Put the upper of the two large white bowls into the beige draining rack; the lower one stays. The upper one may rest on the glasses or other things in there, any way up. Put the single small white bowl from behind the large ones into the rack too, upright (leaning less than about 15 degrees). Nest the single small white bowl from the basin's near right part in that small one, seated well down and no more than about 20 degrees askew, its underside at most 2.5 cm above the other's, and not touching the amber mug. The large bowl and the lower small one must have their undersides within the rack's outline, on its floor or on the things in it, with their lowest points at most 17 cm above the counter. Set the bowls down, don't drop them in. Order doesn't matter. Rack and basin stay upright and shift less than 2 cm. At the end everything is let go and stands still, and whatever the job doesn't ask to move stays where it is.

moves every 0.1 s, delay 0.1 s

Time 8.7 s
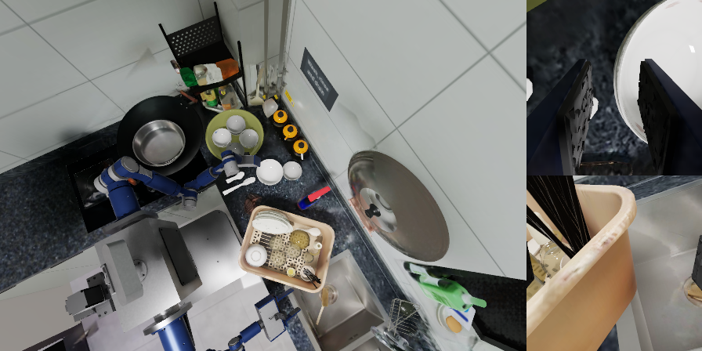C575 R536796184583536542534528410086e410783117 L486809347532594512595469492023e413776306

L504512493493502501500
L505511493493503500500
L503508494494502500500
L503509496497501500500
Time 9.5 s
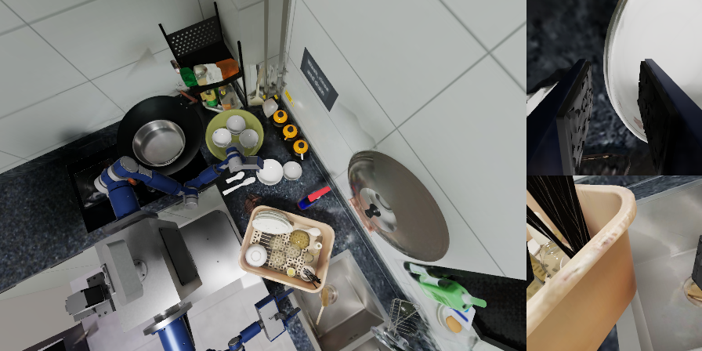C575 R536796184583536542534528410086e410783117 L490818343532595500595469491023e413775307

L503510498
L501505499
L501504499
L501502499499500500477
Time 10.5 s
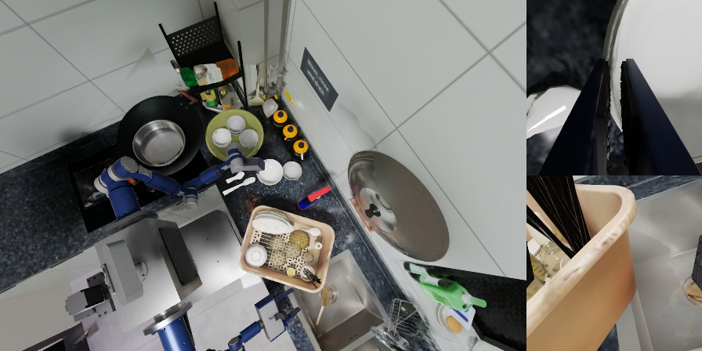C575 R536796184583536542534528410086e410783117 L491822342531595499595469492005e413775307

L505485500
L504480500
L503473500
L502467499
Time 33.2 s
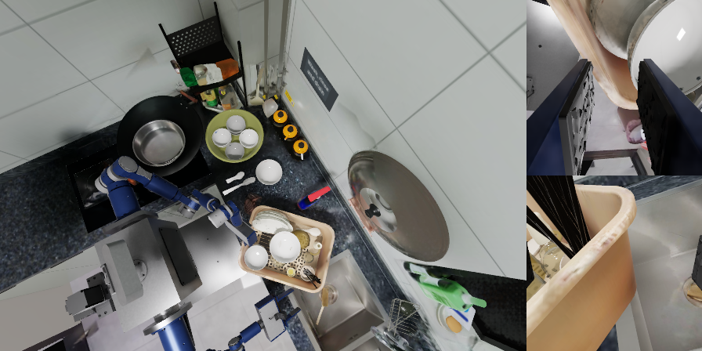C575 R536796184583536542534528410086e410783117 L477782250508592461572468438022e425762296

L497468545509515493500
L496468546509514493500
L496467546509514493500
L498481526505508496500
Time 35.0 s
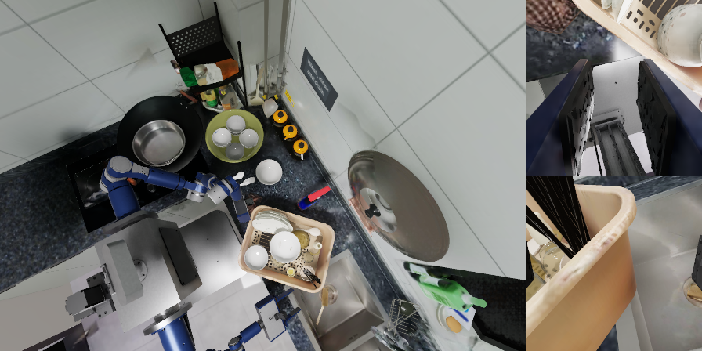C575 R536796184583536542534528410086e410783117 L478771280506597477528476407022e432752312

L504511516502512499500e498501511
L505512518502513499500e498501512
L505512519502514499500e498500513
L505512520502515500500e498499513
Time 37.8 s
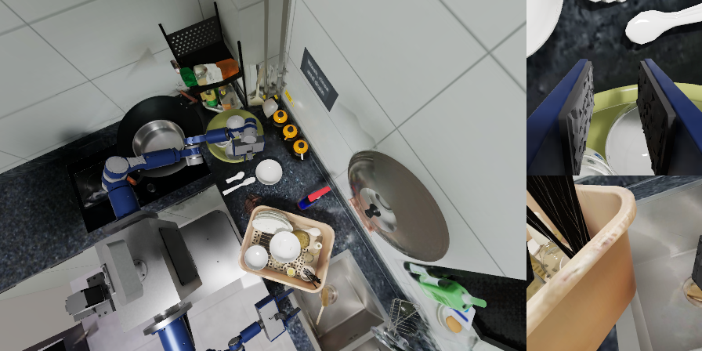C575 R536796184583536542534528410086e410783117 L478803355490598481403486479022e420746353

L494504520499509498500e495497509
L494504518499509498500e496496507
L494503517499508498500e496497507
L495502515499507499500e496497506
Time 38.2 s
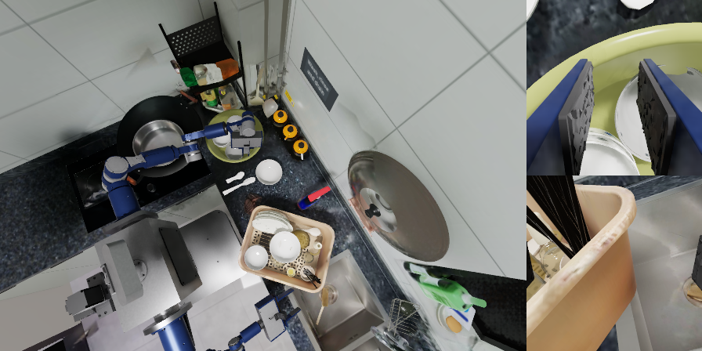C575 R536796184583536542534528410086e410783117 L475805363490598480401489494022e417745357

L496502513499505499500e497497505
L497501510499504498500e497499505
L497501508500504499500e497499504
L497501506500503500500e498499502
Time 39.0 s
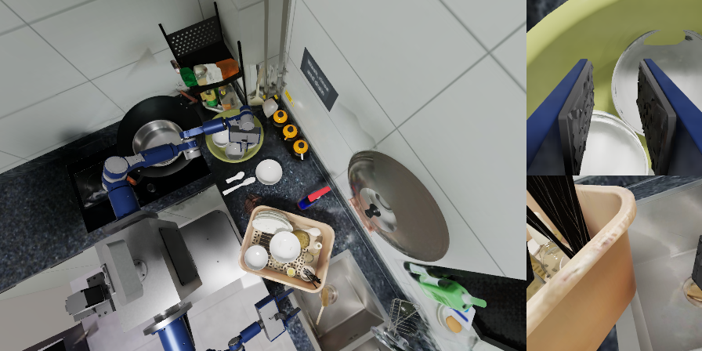C575 R536796184583536542534528410086e410783117 L473806369490597480400491504022e416744359

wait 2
L499506503501500499500
L499511505503501499500
L499513506504501500500
L499514506504500500500
L499513506503500500500
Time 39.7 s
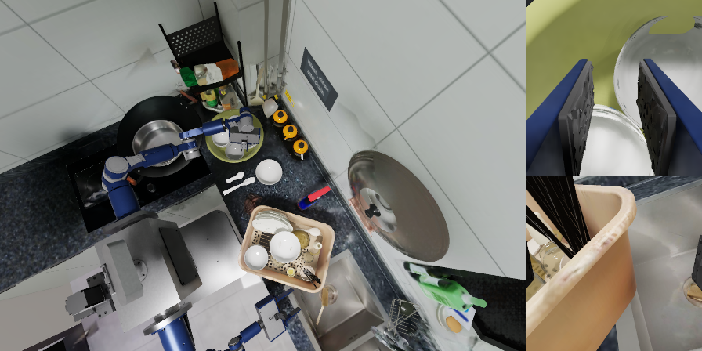C575 R536796184583536542534528410086e410783117 L473809371491598484400492504022e415746360

L499513506503500500500
L499513507504500500500
L499509504
L499509502
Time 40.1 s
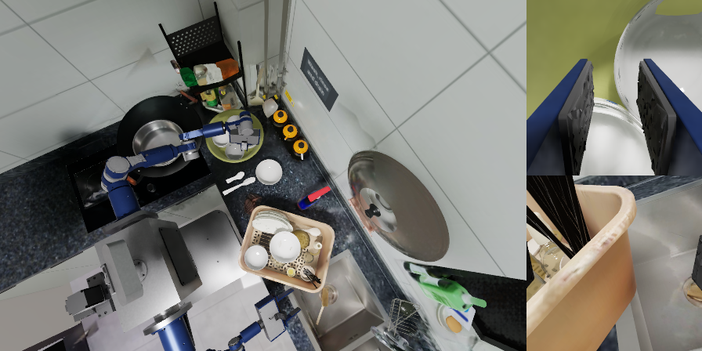C575 R536796184583536542534528410086e410783117 L473814374491599488400492504022e413748359

L499513501
L498515500
L498514500
L498514500501501500500
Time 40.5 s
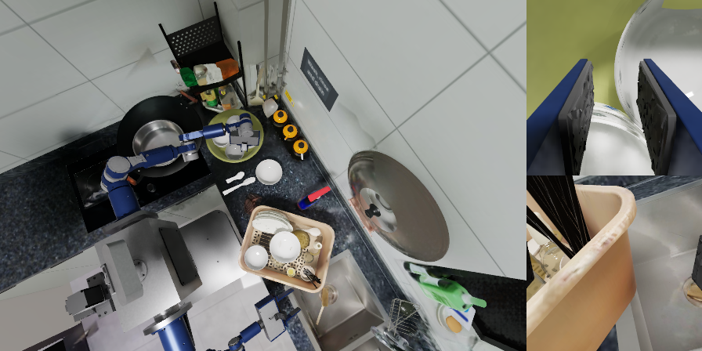C575 R536796184583536542534528410086e410783117 L473819374492599489400492503022e413750359

L499514500
L499511500
L499507500
L499505500
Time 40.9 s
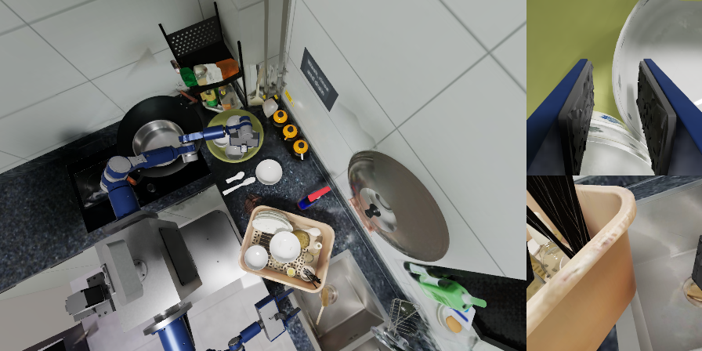C575 R536796184583536542534528410086e410783117 L472824375492599490400492504022e412752358

L500503500500500500478
L500501500500500500478
L500500500500500500495
hold
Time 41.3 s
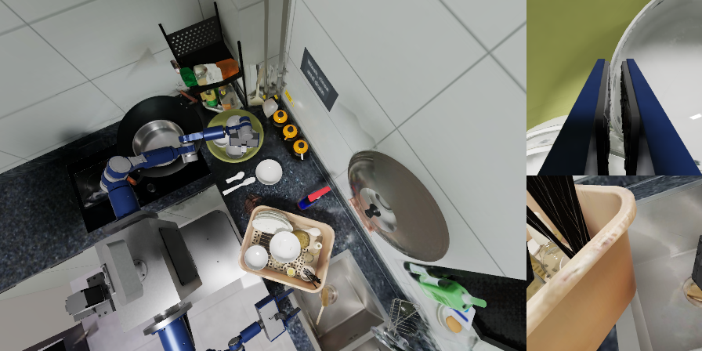C575 R536796184583536542534528410086e410783117 L472825375491599490400492504005e412752358

hold
hold
L500485500
L500470500
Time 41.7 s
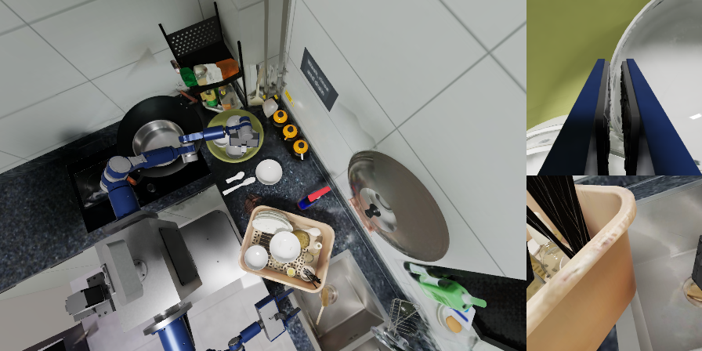C575 R536796184583536542534528410086e410783117 L472825375491599490400491504004e412752358

L500464500
L500464500
L500464500
L501464500
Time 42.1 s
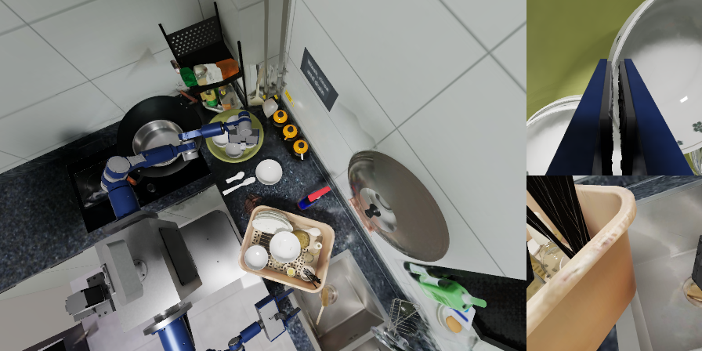C575 R536796184583536542534528410086e410783117 L472809374491599490400491504002e413748360

L500479501
L500494501
hold
hold
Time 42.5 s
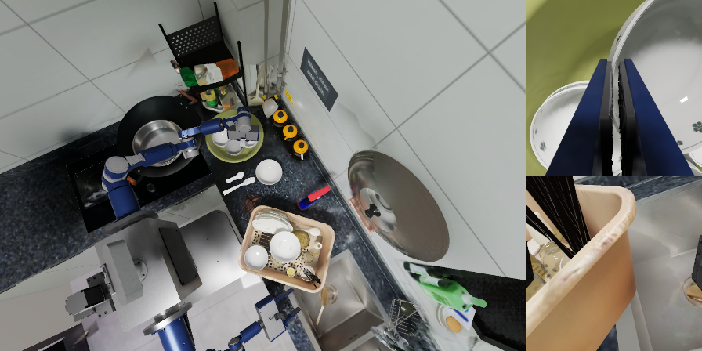C575 R536796184583536542534528410086e410783117 L472803374492599490400492504002e414745361

hold
L504486484500492500499
L508472469501484500499
L510468463501482500499
L509468464500482500499
L509467464500482500499
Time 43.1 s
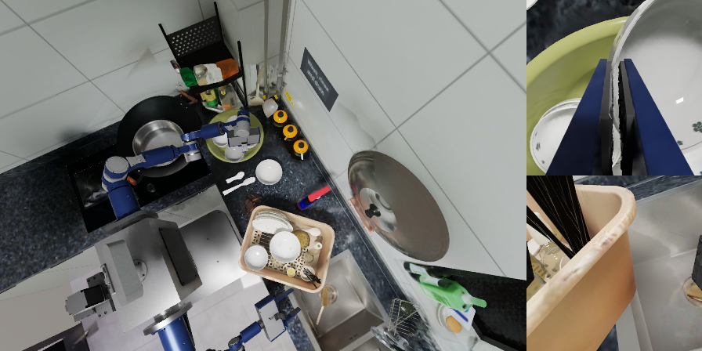C575 R536796184583536542534528410086e410783117 L474793362493599489402491480002e417746356

L508467463501482500499
L507467463501483500499
L507467463500483500499
L507467462500482499499
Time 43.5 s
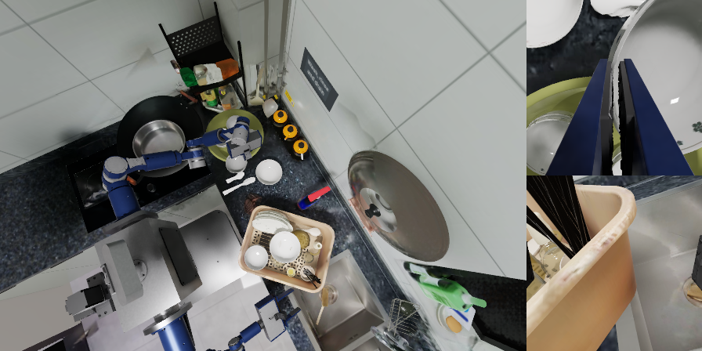C575 R536796184583536542534528410086e410783117 L478777345496599488413491451002e426743345

L506467462501482499499
L505467461501482500499
L505466461500482500499
L504466461500482500499
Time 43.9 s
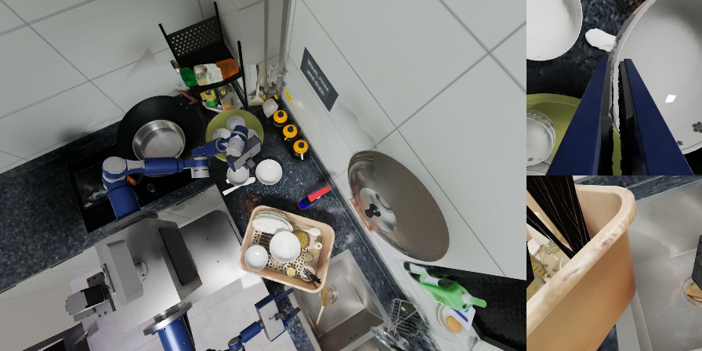C575 R536796184583536542534528410086e410783117 L480765331500599489428492431002e432739334

L504467460501482500499
L503467459501483500499
L503466459501483499499e510476471
L502480476500490499499e505485487
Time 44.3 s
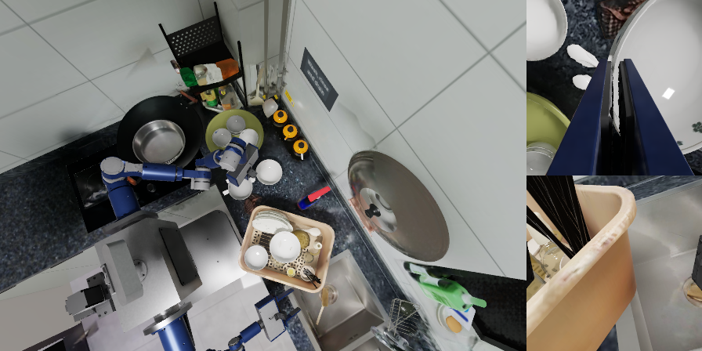C575 R536796184583536542534528410086e410783117 L481751314503599490451493413002e438732321

L501494494
hold
hold
hold
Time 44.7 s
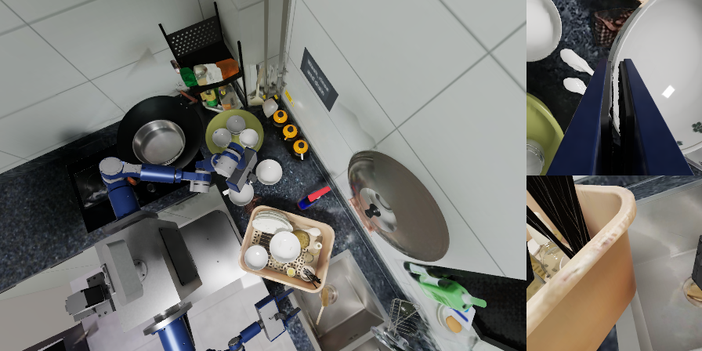C575 R536796184583536542534528410086e410783117 L482747310504599490454493411002e439728317

L501502497500499501499e500501498
L503509488501496502499e500504492
L506517477501493503499e500508485
L509525465501490504499e500511478
L510530455502487504499e499513472
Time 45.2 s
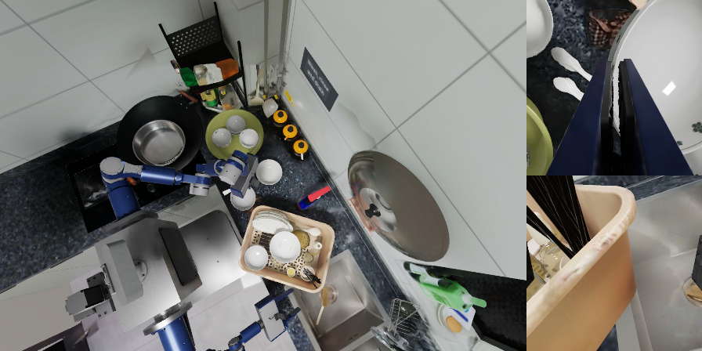C575 R536796184583536542534528410086e410783117 L483753304501600491463493407002e439730313

L509534447502485503499e497514467
L508535442502483503499e495513463
L506534438503483502499e494511461
L504530435503483500499e492509461
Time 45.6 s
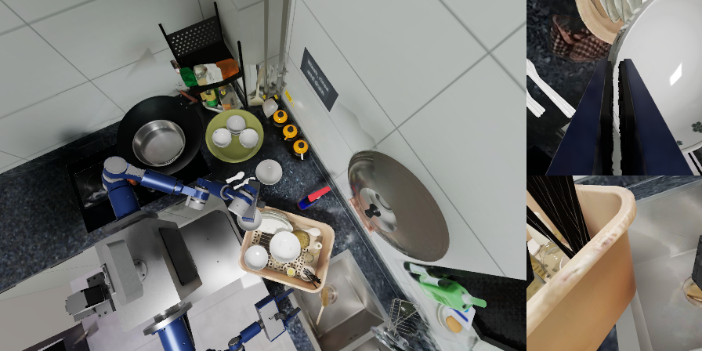C575 R536796184583536542534528410086e410783117 L487767281498600495487495401002e437736299

L502525435502484498499e491507462
L500520438501485497499e490504464
L500515443500485496499e490502467
L500509450499487496499e490500472
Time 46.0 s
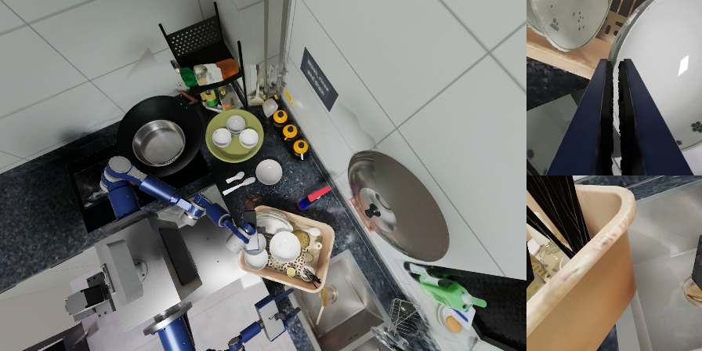C575 R536796184583536542534528410086e410783117 L488777255502600498512498401002e434738284

L499505459499490496499e492498477
L499502469499493496499e494498484
L500501482499496498499e496499491
L500500493e499498496
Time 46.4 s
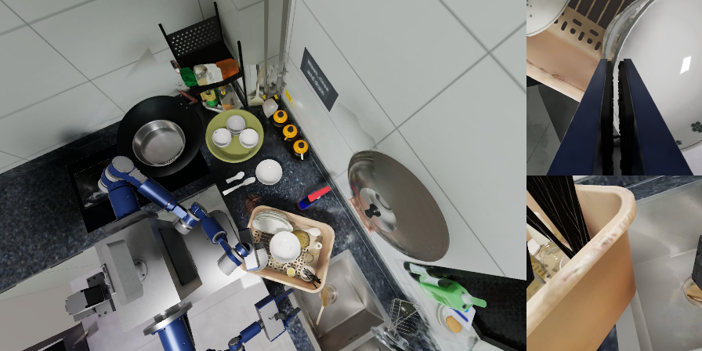C575 R536796184583536542534528410086e410783117 L488779240508600498525496403002e431738276

hold
hold
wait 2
L500511503e499509503
L499530508e495525508
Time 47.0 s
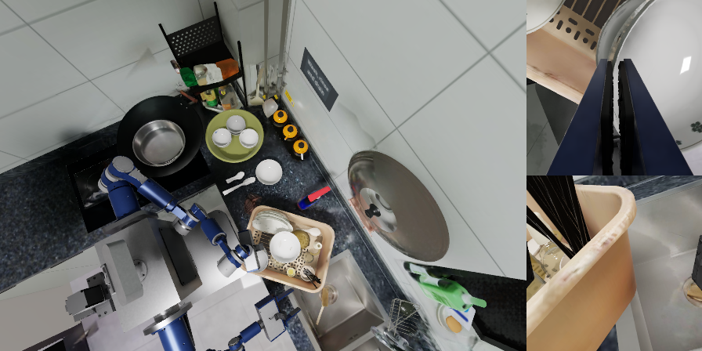C575 R536796184583536542534528410086e410783117 L488780239509600497526495404002e430738275

L497535509e493528509
L498519505e496515505
L500505501
hold
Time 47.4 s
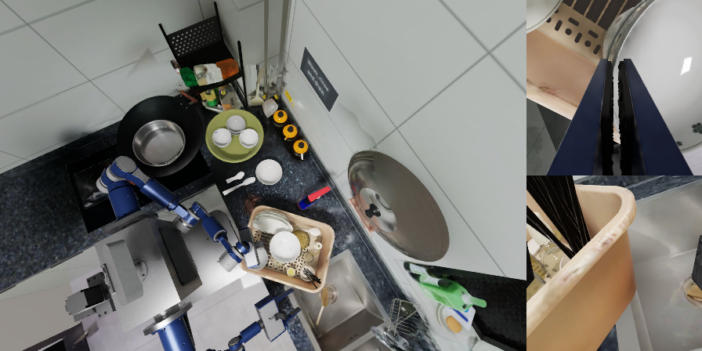C575 R536796184583536542534528410086e410783117 L488790241509600497527495404002e429746278

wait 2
L500501500
L500502500
L499503500
L499503500
L500502500
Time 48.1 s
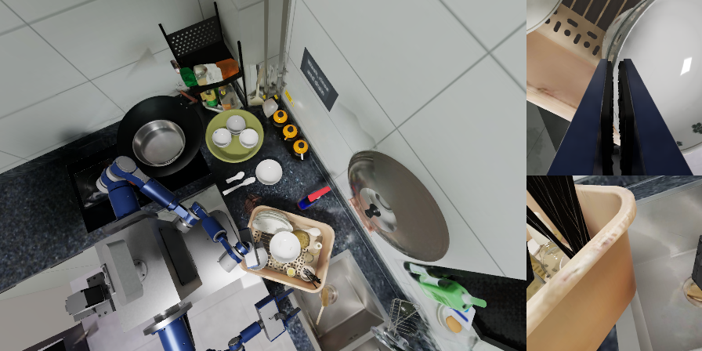C575 R536796184583536542534528410086e410783117 L488790241509600497526495404002e429746278

L500502500
L500503500
L500500500
L500500500
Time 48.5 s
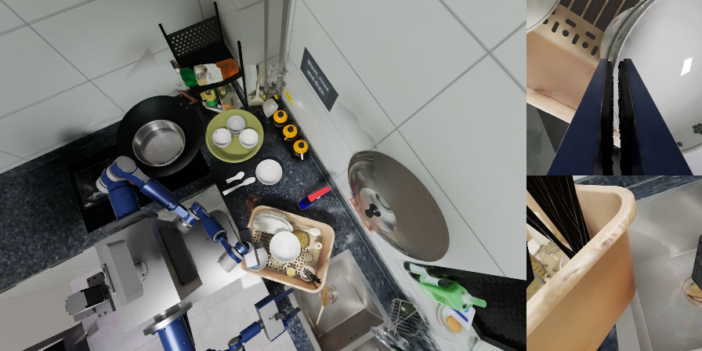C575 R536796184583536542534528410086e410783117 L488790241509600497526494404002e428746278

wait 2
L500502500497500500499
L500503500494500500499
L500503501494500500499
L499503501494500500499
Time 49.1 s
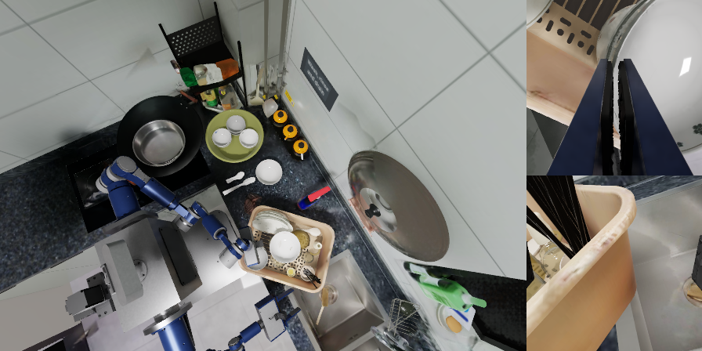C575 R536796184583536542534528410086e410783117 L488791241509599492526490404002e428749279

L499503500494500500499
L500503500495500501499
L500501500497500501499
L500501500496500500499
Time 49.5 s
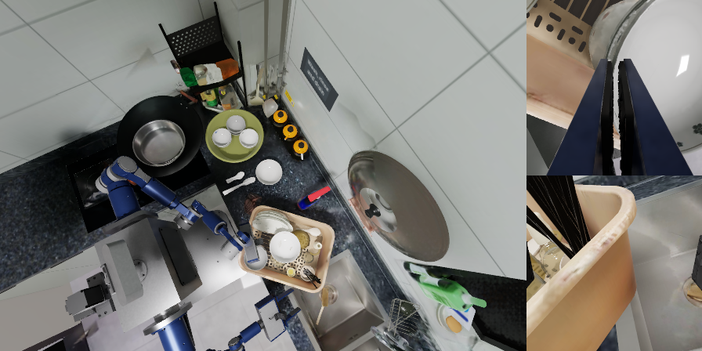C575 R536796184583536542534528410086e410783117 L487792241508598484526483405002e427752281

L500502500495500500499
L500503500495500500499
L500502500495500500499e499508510
L500502500494499500499e499508510
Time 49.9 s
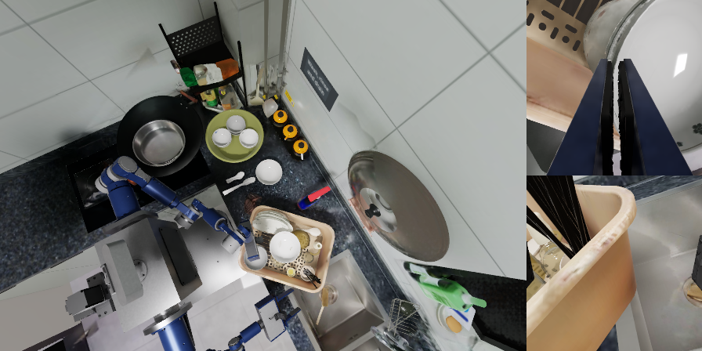C575 R536796184583536542534528410086e410783117 L487793241508597478526477406002e426755283

L500502501495500500499
L500502500495500500499
hold
hold
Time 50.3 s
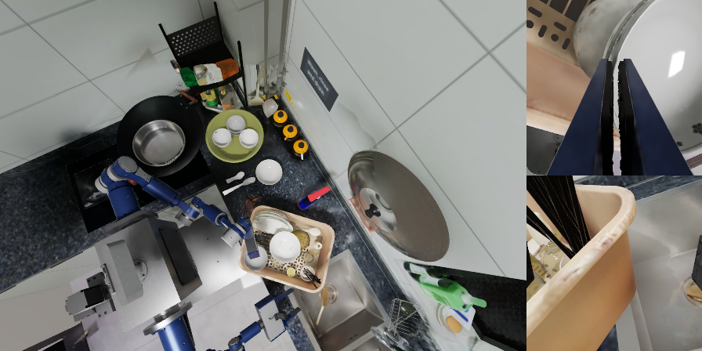C575 R536796184583536542534528410086e410783117 L487794242508595471526470408002e425757286

hold
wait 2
L500501500
L500502500
L500502500
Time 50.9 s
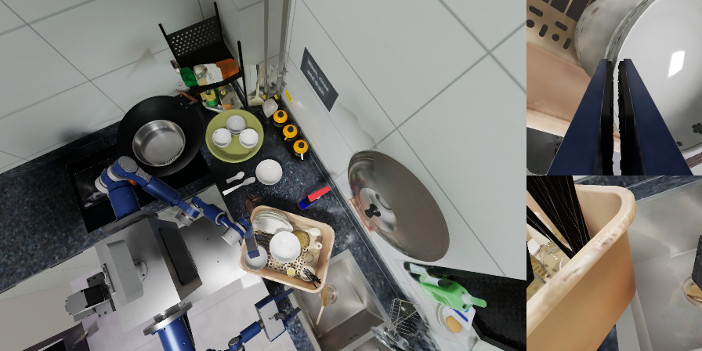C575 R536796184583536542534528410086e410783117 L487795242508595471526470408002e425758286

L500502500
L500503500
L500503500
L500502500
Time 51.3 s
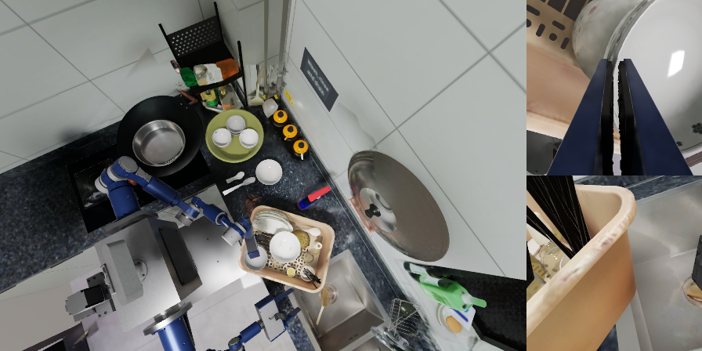C575 R536796184583536542534528410086e410783117 L487795241508595470526469409002e425758286

L500502500
L499503500
L500500500
L500500500
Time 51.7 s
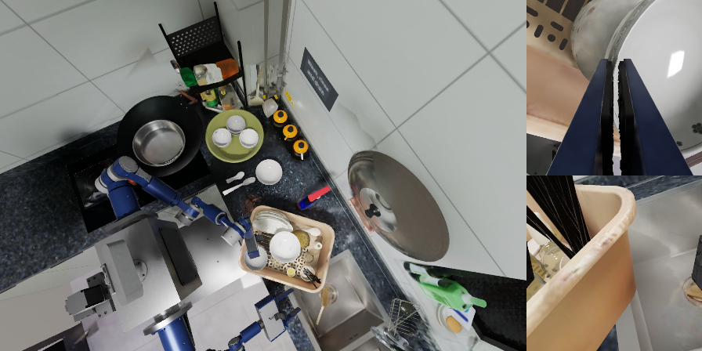C575 R536796184583536542534528410086e410783117 L488795241509595470526469409002e425759286

hold
hold
L500500500500500500522
L500500500500500500522
L500500500500500500509
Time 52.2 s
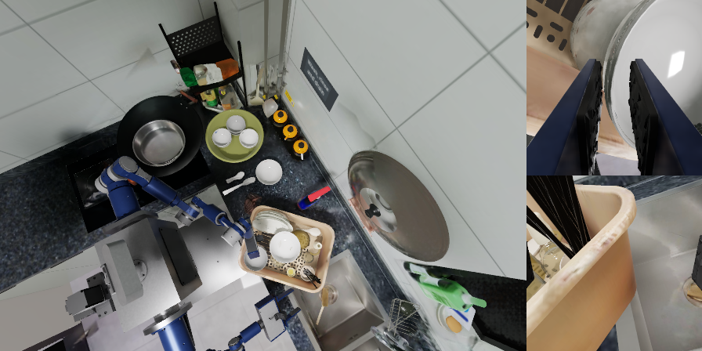C575 R536796184583536542534528410086e410783117 L488796241509595470526469409023e425759286

hold
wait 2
L499490503
L498479505
L499474507
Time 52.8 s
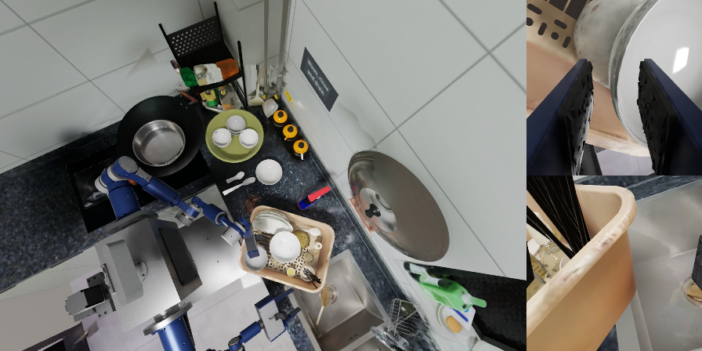C575 R536796184583536542534528410086e410783117 L487794242508595470526469408023e425758286

L499473507
L498468510
L497463513
L498477508
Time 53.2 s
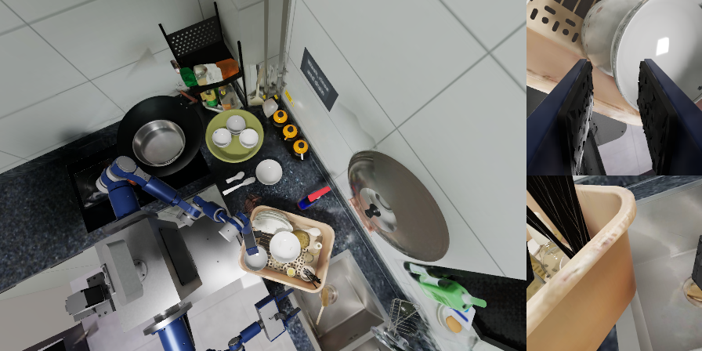C575 R536796184583536542534528410086e410783117 L486781246508595470526469409023e428753286

L500493502
hold
hold
hold
